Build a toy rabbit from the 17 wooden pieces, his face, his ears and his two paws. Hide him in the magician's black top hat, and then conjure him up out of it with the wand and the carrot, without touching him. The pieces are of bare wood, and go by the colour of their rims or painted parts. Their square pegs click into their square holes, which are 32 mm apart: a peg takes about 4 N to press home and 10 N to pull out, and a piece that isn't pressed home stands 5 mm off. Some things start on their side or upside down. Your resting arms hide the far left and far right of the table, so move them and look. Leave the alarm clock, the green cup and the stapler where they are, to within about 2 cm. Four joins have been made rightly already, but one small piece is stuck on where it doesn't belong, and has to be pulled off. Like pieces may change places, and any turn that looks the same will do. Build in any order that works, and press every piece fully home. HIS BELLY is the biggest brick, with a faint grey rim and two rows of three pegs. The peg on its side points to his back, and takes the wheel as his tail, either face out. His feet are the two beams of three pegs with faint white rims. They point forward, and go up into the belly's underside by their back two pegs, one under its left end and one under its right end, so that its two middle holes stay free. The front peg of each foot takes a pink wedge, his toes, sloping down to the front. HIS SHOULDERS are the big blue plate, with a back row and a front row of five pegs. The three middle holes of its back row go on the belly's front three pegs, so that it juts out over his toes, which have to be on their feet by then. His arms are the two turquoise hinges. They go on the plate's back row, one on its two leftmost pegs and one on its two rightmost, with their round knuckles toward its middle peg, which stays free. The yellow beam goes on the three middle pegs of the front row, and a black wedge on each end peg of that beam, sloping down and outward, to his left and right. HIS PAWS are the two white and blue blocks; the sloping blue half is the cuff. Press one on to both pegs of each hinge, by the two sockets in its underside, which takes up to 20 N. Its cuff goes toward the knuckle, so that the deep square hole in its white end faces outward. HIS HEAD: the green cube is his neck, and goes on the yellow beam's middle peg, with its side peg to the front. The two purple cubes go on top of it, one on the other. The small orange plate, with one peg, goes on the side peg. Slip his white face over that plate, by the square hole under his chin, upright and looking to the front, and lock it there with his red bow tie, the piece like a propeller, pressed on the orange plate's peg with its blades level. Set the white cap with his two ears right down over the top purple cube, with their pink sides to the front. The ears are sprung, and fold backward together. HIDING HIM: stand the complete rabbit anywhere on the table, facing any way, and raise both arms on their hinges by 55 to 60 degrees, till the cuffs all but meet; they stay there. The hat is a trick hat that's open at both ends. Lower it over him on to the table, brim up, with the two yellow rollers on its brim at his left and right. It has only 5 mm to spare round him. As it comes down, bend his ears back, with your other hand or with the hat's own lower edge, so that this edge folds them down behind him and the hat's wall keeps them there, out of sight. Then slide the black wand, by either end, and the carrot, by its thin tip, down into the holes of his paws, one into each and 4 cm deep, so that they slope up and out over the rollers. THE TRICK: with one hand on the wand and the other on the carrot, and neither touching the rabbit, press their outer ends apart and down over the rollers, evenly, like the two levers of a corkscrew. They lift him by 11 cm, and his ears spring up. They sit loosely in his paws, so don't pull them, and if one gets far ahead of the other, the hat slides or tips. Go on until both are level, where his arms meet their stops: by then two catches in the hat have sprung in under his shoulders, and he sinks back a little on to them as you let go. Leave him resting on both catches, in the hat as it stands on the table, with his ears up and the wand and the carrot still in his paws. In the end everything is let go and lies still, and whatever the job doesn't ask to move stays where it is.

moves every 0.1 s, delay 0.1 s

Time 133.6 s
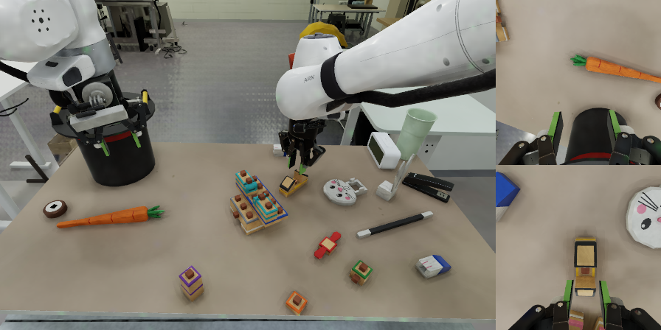C538 R534622399500600500568500427031e580513298 L431586372504600506411507455054e393505254

hold
R499509501
R499518501
R500524501
R500522501
R499515500
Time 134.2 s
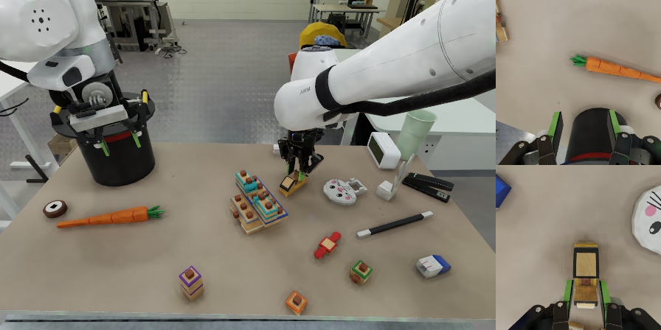C538 R534630399500600500568500427031e579514300 L431586372504600506411507455054e393505254

R499513500
R499509500
R500506500
R500502500500499500469
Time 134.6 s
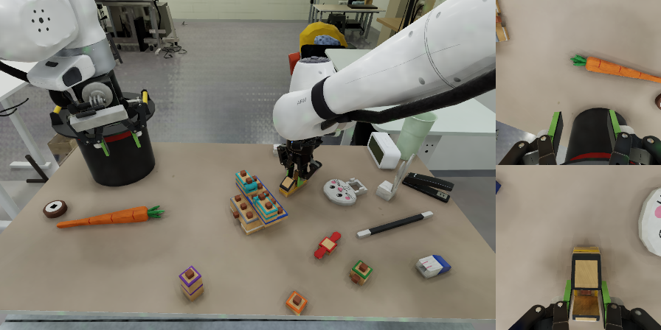C538 R534634399500600500568500427031e578515302 L431586372504600506411507455054e393505254

R499501500500499500469
R499500500500500500472
R500500501500500500481
R500500501500500500487
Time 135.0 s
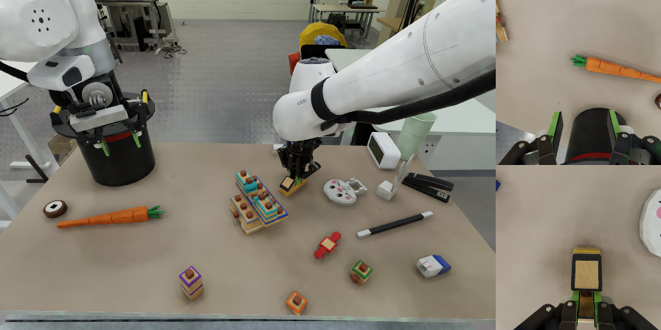C538 R534634399500600500569500428013e578515302 L431586372504600506411507455054e393505254

R499500500500500500487
R499500500500500500487
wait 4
R500496500
R500492500
R500485499
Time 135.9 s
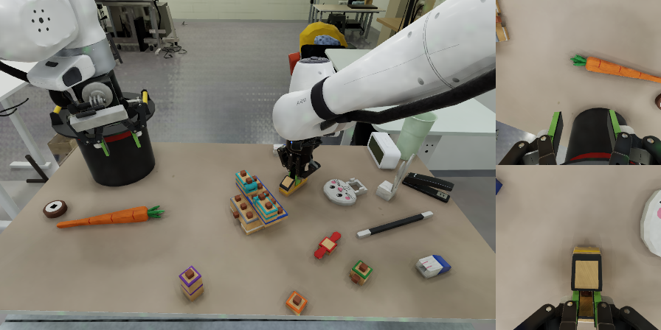C538 R534633399500600500569500428013e578515301 L431586372504600506411507455054e393505254

R501481499
R502479499
R502479499
R502488500
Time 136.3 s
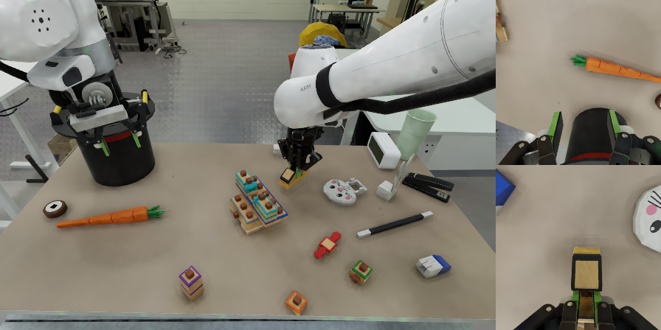C538 R534625399500600500569500428013e580513299 L431586372504600506411507455054e393505254

R501496500
R501502500
hold
hold
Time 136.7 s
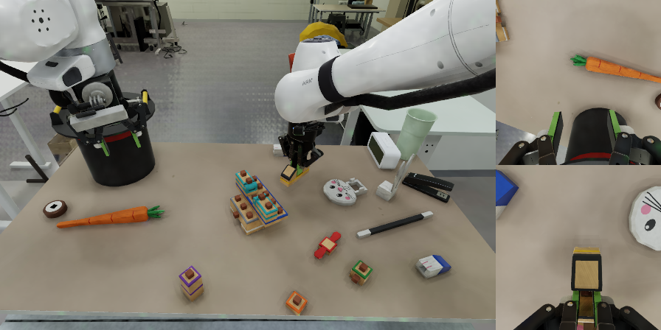C538 R534624399500600500569500428013e580513298 L431586372504600506411507455054e393505254

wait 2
R498493497500492500490
R495486494500485500490
R493481491499483500490
R494483492499483500490
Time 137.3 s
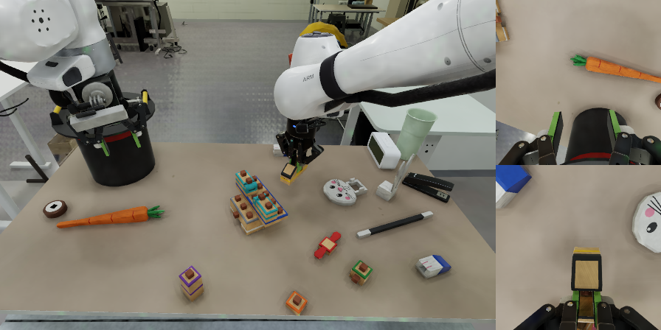C538 R532619397500600500581500441013e581512296 L431586372504600506411507455054e393505254

R493486492500483500490
R492487491500482500490
R491487488499482500490
R490489488499483500490
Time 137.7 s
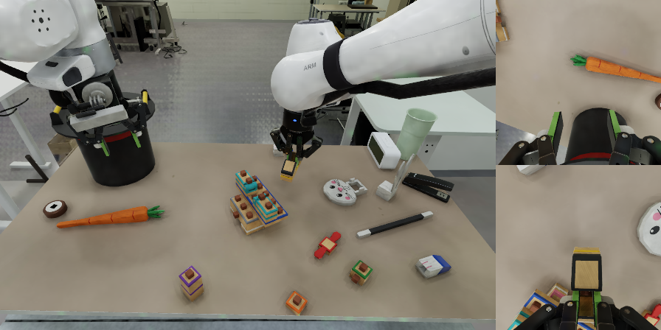C538 R529613393500600500594500465013e583510293 L431586372504600506411507455054e393505254

R489490488500483500490
R489491487500483500490
R489492486499483500490
R489493487499482500490
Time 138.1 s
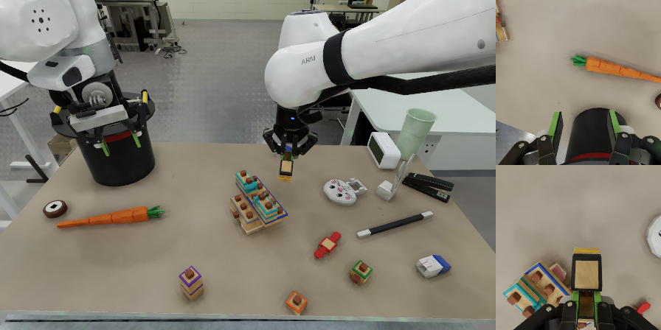C538 R524609388500600500599500490013e584509290 L431586372504600506411507455054e393505254

R488495487500482500490
R488495486500483500490
R489498486500483500490
R488500486500483500490
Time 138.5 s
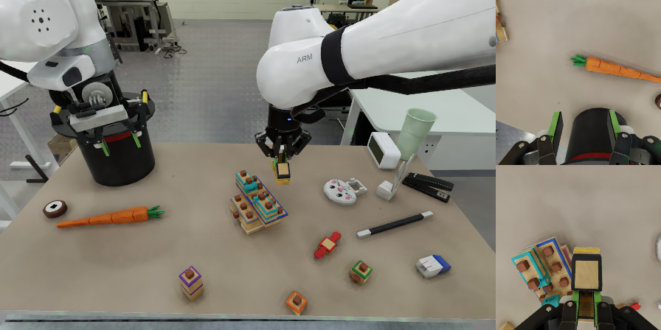C538 R519607382501600500599499517013e584508288 L431586372504600506411507455054e393505254

R489505487500483500490
R490508489500484500490
R495507494500490500490
R496506496500494500490
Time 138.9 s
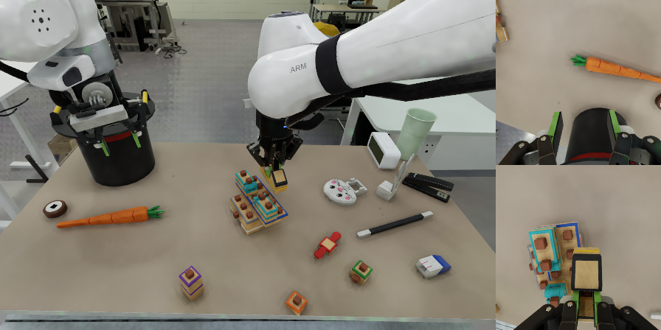C538 R515609378501600500593499537013e583508287 L431586372504600506411507455054e393505254

R495506496499495500490
R494507496499496500490
R495506497500497501490
R495505497500497501490
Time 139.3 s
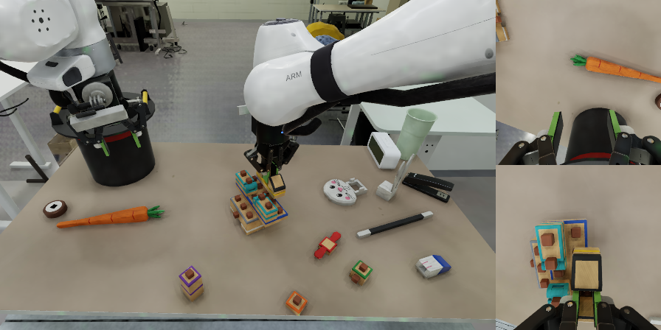C538 R513612377501600500591499542013e583508287 L431586372504600506411507455054e393505254

R495505496500497501490
R495505496500496500490
R497503498
R499502499
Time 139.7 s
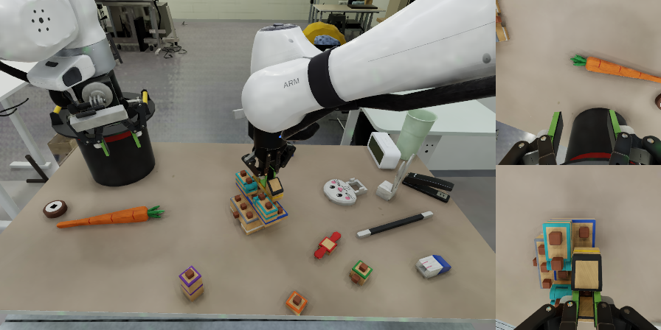C538 R512613375501600500588499547013e582508287 L431586372504600506411507455054e393505254

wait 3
R499502500
R498503500
R498504500
R499503500
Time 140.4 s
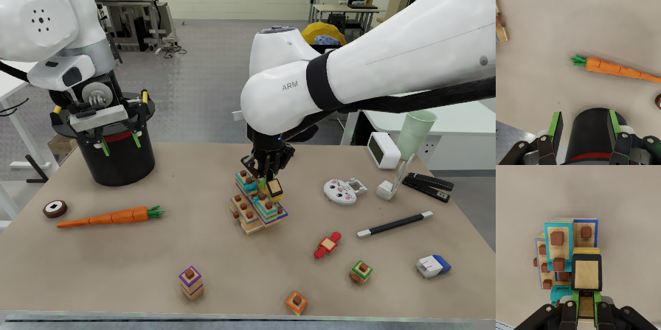C538 R511614375501600500588499547013e582508288 L431586372504600506411507455054e393505254

hold
R500502500
R500502500
R500503500
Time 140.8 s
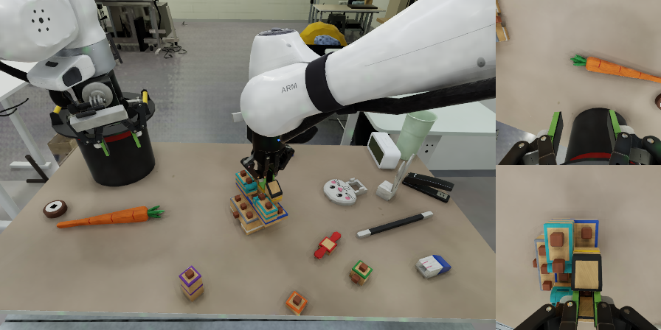C538 R512615375501600500588499547013e582508288 L431586372504600506411507455054e393505254

R499502501
R499503501
R499503500
R500504500
R500504500
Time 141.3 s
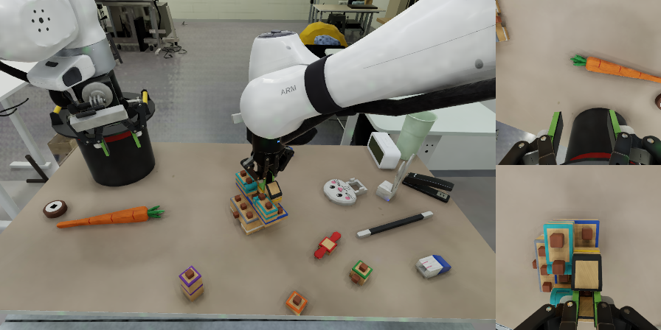C538 R511616375501600500588499547013e582508288 L431586372504600506411507455054e393505254

hold
R501505499
R502508498499500500490
R503509497
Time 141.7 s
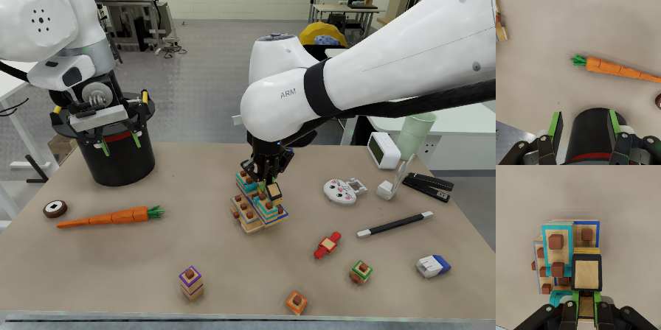C538 R511617375501600500588499547013e581508288 L431586372504600506411507455054e393505254

R503511497498500499490
R503514496
R504514496
R503513496
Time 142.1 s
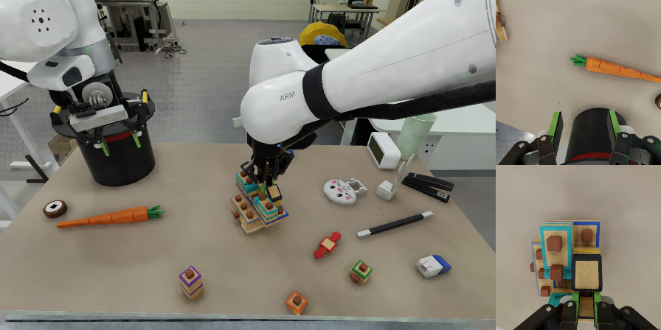C538 R512618375501600499589499546013e581509289 L431586372504600506411507455054e393505254

R500500500500500500490
R500500500
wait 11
R500500500500500500514
R500500500500500500509
R500500500500500500509
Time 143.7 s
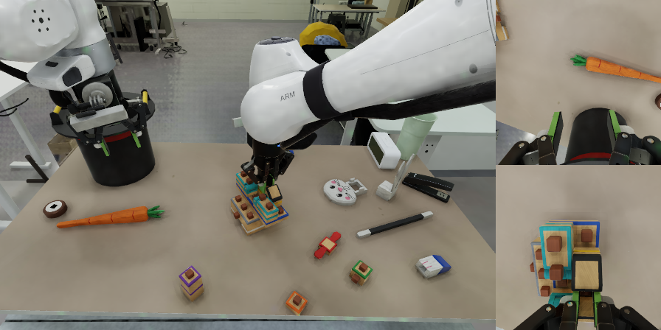C538 R512618374501600500589499546020e581509289 L431586372504600506411507455054e393505254

hold
hold
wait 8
R500487500 L513496501500499500495
R500474500 L526492501499498500495
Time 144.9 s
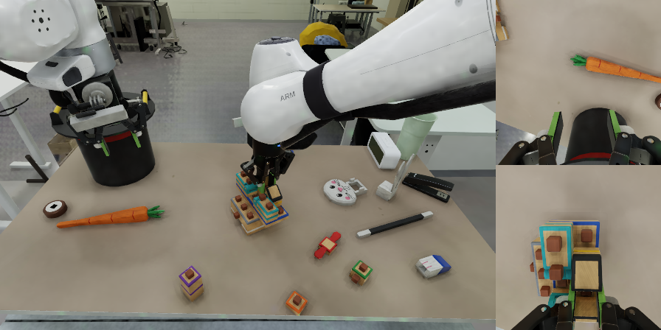C538 R512617375501600500589499547022e582508288 L432586372504600506411507455053e394504255

R505466501 L536489501
R510469502 L535489502499498500500
R511476503 L531490502
R516476504 L532494499499499500500
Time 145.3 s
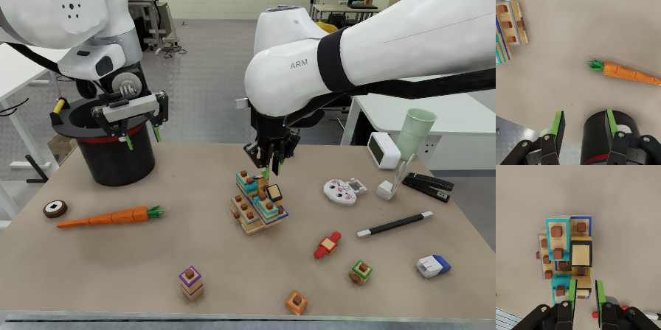C538 R515604375501600500589499546022e586506284 L447582372504600506412506452049e396504259

R521476505501500500500 L533496497499498500500
R525476507 L536497496
R513487503 L521498497
R515491503500499501500 L520500496499498500500
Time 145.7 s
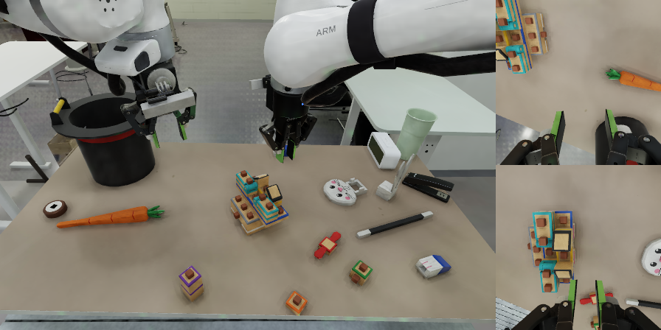C538 R523594377501600501589499546022e590505281 L460580371503600505413505451049e399504264

R521489507 L525501495
R531482509 L539501492499498500500
R518489503 L522501495
R515494503501500500500 L517502496
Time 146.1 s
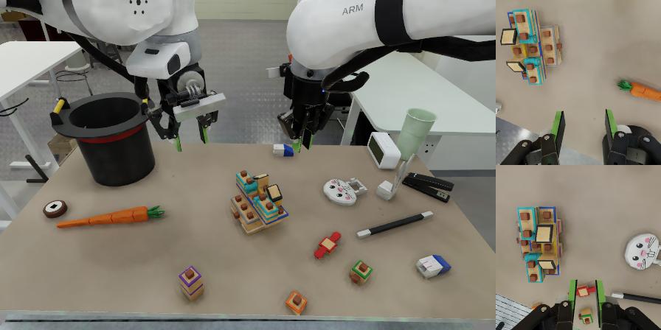C538 R531589380500600501589499546022e593504279 L470581368503600504414505449049e401504267

R522495507 L524502493500499500500
R533489510 L538504490499498500500
R520493504 L523503496
R516496503500499501500 L518503497
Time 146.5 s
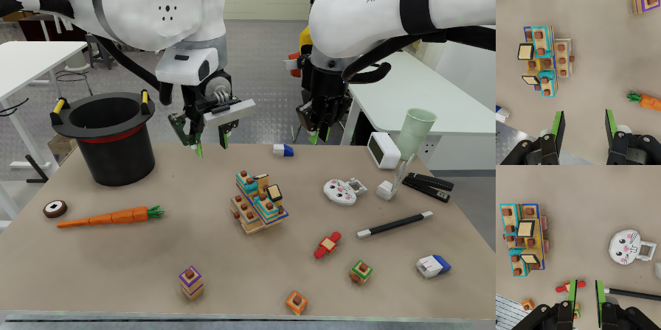C538 R542585383501600502589498546022e597503276 L482583365503600503415504447049e405504270

R522496506 L524502492500499500500
R535492510501500501500 L537505488500498500500
R521495504 L521504495
R516498503 L518504497
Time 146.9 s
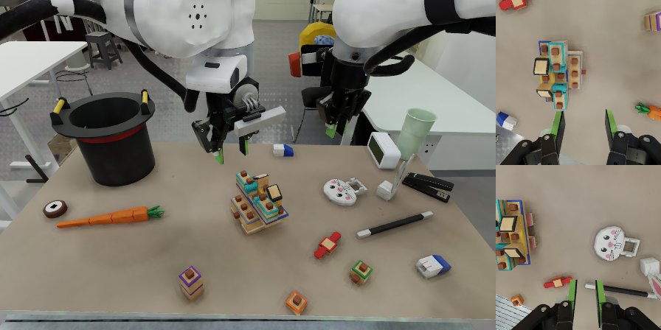C538 R552583386500600503589499546022e599503275 L493585362503600503416504445049e408505274

R523497507501499501500 L524503492500498500500
R535494511 L537507488
R520496505 L522505495
R515499503 L518504497499499500500
